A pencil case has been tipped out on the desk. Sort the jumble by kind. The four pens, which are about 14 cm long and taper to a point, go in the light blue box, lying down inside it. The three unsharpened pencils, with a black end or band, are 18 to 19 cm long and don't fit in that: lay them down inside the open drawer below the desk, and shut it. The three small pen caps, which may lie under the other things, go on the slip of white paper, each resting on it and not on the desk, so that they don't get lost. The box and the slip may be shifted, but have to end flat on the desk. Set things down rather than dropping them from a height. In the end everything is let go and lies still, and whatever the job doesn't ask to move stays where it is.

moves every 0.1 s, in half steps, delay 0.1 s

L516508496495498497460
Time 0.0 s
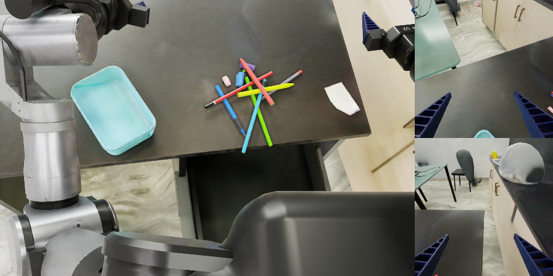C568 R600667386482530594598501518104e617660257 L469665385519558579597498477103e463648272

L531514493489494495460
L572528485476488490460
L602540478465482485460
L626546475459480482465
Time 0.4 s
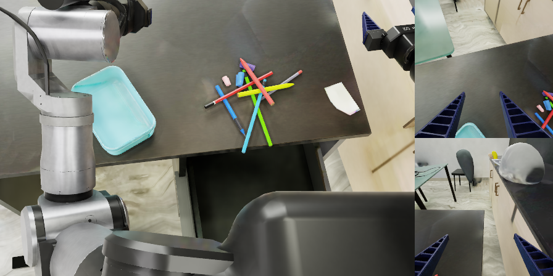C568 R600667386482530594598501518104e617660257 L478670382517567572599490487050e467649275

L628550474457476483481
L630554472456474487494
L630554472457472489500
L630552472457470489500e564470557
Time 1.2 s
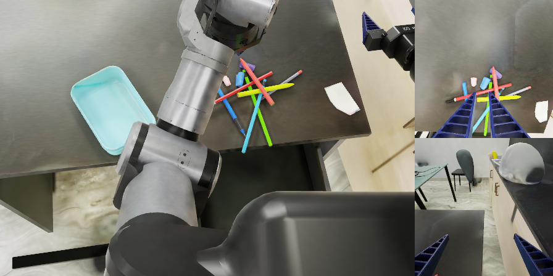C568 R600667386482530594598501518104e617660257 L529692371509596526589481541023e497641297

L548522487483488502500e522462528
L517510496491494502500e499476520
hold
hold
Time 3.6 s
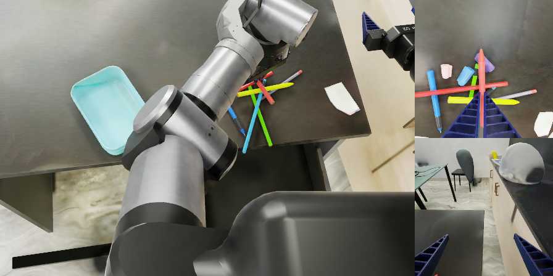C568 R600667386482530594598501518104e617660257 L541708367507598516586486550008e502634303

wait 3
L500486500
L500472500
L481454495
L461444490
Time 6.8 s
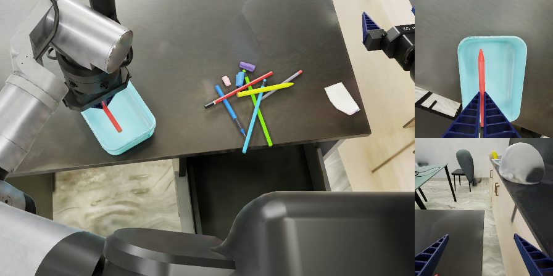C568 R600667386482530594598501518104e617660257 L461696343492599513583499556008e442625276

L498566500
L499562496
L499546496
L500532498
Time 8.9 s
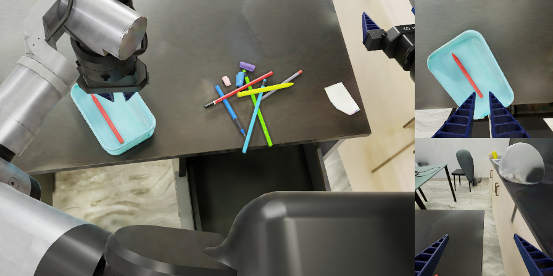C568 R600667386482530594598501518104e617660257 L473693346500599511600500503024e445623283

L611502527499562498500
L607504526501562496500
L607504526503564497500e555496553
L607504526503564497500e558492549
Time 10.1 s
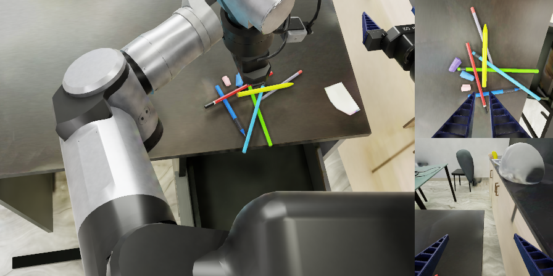C568 R600667386482530594598501518104e617660257 L535695360520598506532500405023e480623308

L506500501
hold
hold
hold
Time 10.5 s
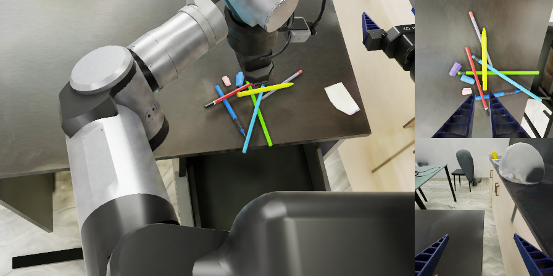C568 R600667386482530594598501518104e617660257 L536695361520598506530500404023e482623309

L504514499
L506526499
L511550497
L516568496
L512560495
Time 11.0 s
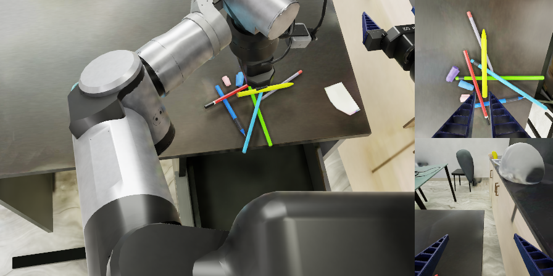C568 R600667386482530594598501518104e617660257 L538702361520598506529500404023e485624308

L506544499
L503528503
L502522499
L500512500500500500476
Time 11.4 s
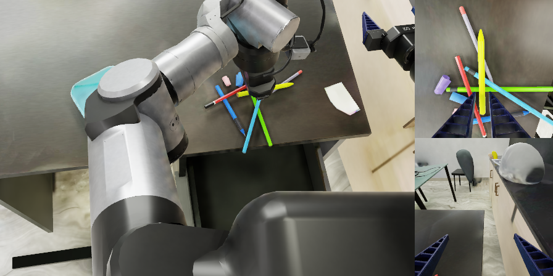C568 R600667386482530594598501518104e617660257 L540710361520598506529500404023e489627307

L499508498500500500476
L500504500500500500489
L498504500500500500493
L499502498500498500493
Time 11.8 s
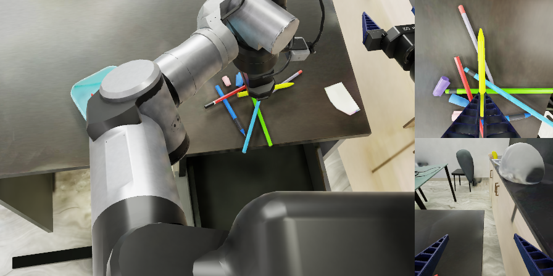C568 R600667386482530594598501518104e617660257 L540711361520598506529500404008e489628307

L499502498500498500493
hold
hold
hold
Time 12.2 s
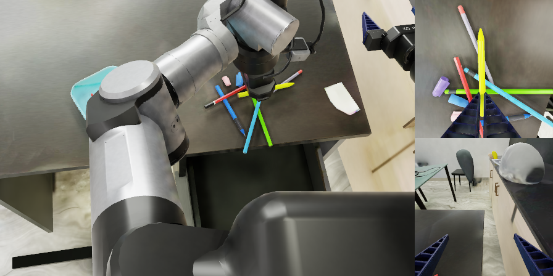C568 R600667386482530594598501518104e617660257 L540711361521598506530500404008e489628307

L498486500
L498472500
L488454499500488500493
L476442496502474499493
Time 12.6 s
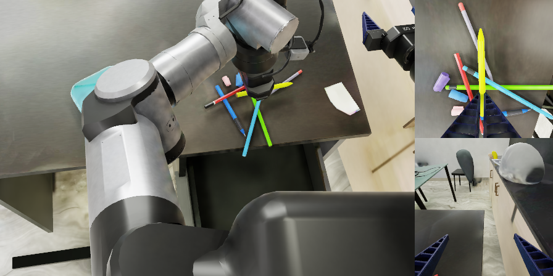C568 R600667386482530594598501518104e617660257 L539708360519598506532499405008e486627307

L455442489503454497493
L445448482503442497493
L431458479503438497493
L428466476503438497493
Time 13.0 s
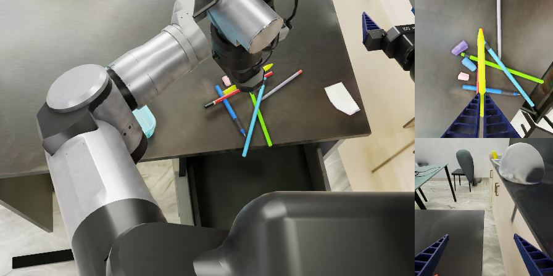C568 R600667386482530594598501518104e617660257 L528698358517598514565500424008e473627303

L412480474504438499493
L406486473505438497493
L404494470503438497493
L410494472504436499493
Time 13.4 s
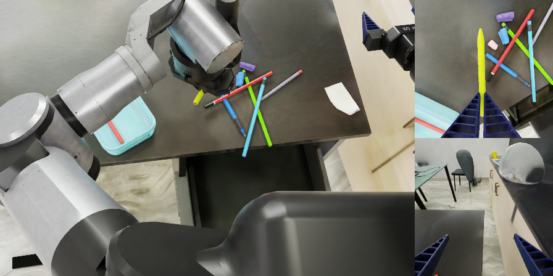C568 R600667386482530594598501518104e617660257 L509694352509597522593500462008e458628294

L412496472504436499493
L412496472504438499493
L408498473504436501493
L408498473504436501493
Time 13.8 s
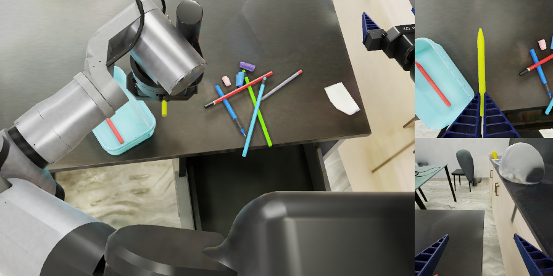C568 R600667386482530594598501518104e617660257 L489694346497596526600500510008e448628283

L416502475502440500493
L421506478502444500493
L446504487502462500493
L465502491502476500493
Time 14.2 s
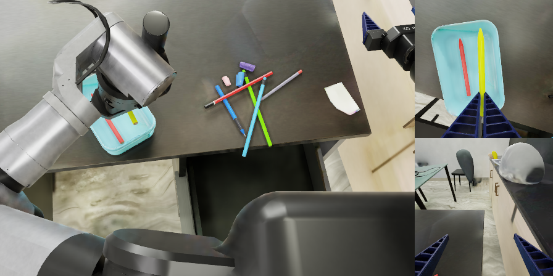C568 R600667386482530594598501518104e617660257 L472696341486596524587500549008e443628275

L486500499502488500493
Le493488502
L501496502e493488502
L503496505
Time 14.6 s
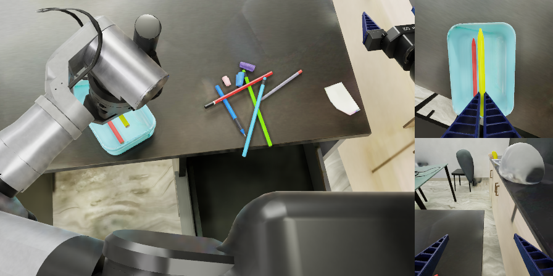C568 R600667386482530594598501518104e617660257 L469696340484596523583501556008e442628274

L505496503
L505496503
L503496503
hold
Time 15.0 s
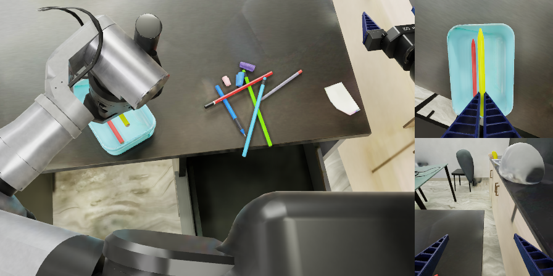C568 R600667386482530594598501518104e617660257 L469696340484596523583501556008e442627274

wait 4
L500512498
L501524494500498500493
L500550492
L499568494
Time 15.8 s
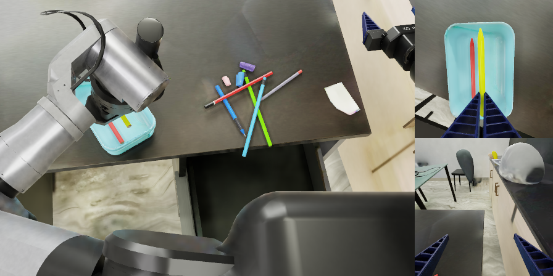C568 R600667386482530594598501518104e617660257 L470699340484596524582500557008e442628273

L498562493
L498548493
L499532498
L499526496
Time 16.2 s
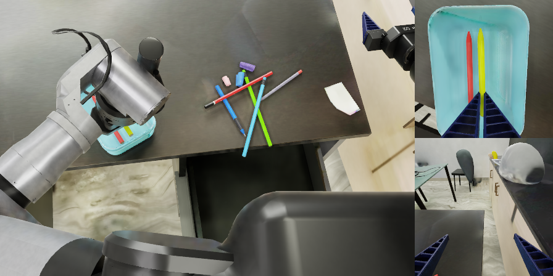C568 R600667386482530594598501518104e617660257 L469709340484596524582500557008e444632272

L499516498500500500514
L499508498500500500510
L499504498500500500507
hold
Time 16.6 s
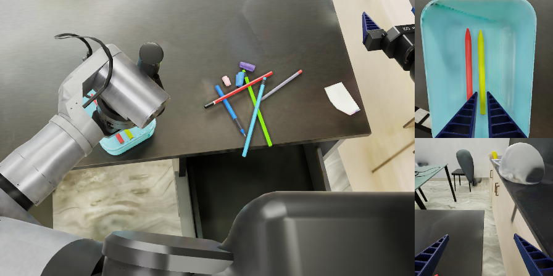C568 R600667386482530594598501518104e617660257 L469711340484596524582500557017e445633272

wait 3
L500486500
L500472500
L500440502496518501500
L501416504492538500500
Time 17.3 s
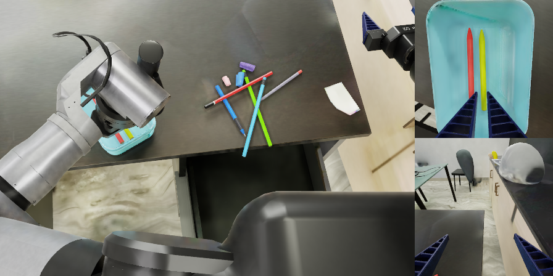C568 R600667386482530594598501518104e617660257 L470708339485596522584501555017e444631272

L518420517492552500500
L536438519492560500500
L569468527492562500500
L588490536494562501500
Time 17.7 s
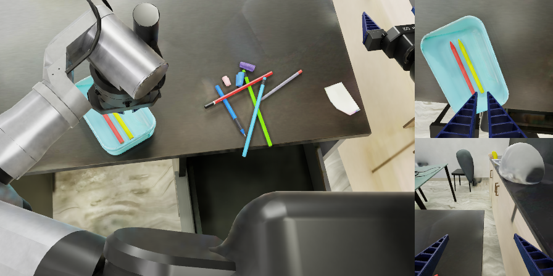C568 R600667386482530594598501518104e617660257 L475695341493598520598503518017e442624278

L604502536494564499500
L600504537494562499500
L602506536497562497500
L600506537499562498500
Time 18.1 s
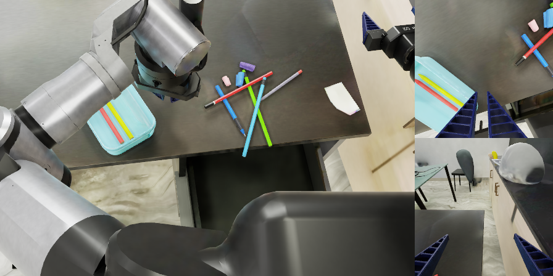C568 R600667386482530594598501518104e617660257 L496695348503599517596502471017e453625291

L600506537499562498500
L600506539501562496500
L592504535501558494500
L583504531503552497500
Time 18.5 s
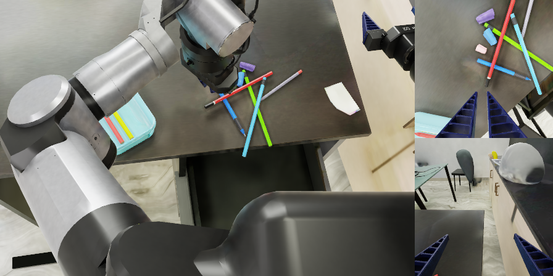C568 R600667386482530594598501518104e617660257 L517697356513598513572500430017e466626301

L558502525503534497500
L538502513500520498500
L513500507500508500500
L506498501
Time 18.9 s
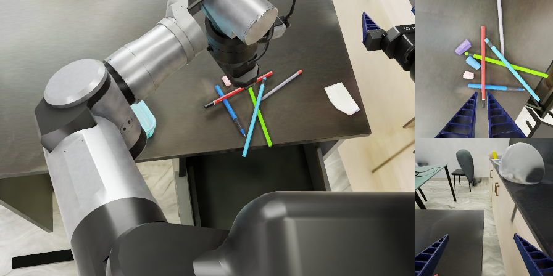C568 R600667386482530594598501518104e617660257 L528698360517598511554500416017e475625305

hold
hold
L501512502
L503524503
L508546502
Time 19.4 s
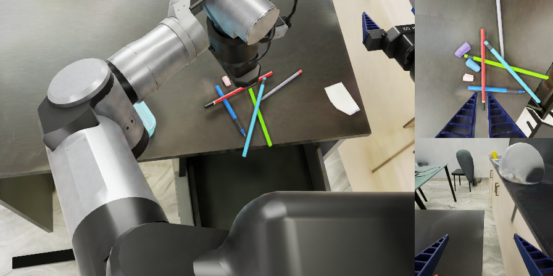C568 R600667386482530594598501518104e617660257 L529700361518598511554500416017e477626306

L509560504
L508554502
L504540501
L504526501
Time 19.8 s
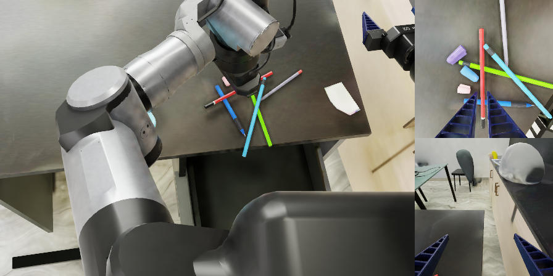C568 R600667386482530594598501518104e617660257 L530709361518598511554500416017e480628305

L502520500
L502512500500500500482
L500506500500500500482
L500502500500500500494
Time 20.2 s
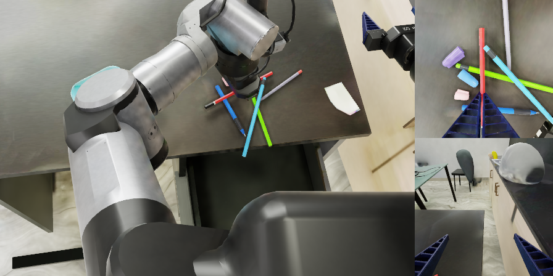C568 R600667386482530594598501518104e617660257 L531712362518598511554500416005e482629305

L500502500500500500496
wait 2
L499484498
L499468498
L505450472500504500496
L511438449502508500496
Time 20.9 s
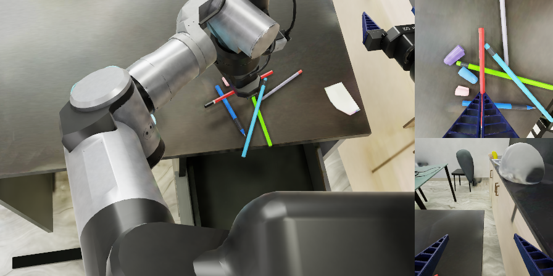C568 R600667386482530594598501518104e617660257 L531708360517598511554500416005e479629304

L517450407500514498496
L520466379500518498496
L520490363500520498496
L522504361500518498496
